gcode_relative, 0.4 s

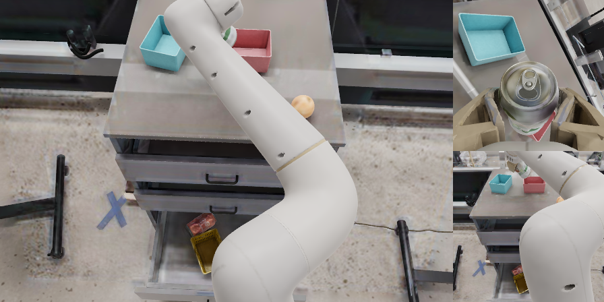R 829 41 1052, 73 7 -67, 60 -53 60, 68. Camera 144 -20 1627, 51 1 -86, 2 -100 0

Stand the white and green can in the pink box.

G91 G1 X42.2 Y-51.2 Z-0.8 A26.3 B4.0 C-16.3 S57.5
